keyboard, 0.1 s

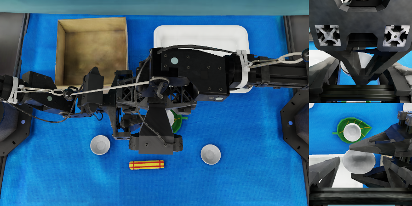R 5 579 165, -1 100 0, -100 -1 3, 70. L 11 589 170, 100 1 0, 0 0 -100, 53. Camera 798, 0 96 28, 100 0 0

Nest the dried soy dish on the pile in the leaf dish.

L> x40
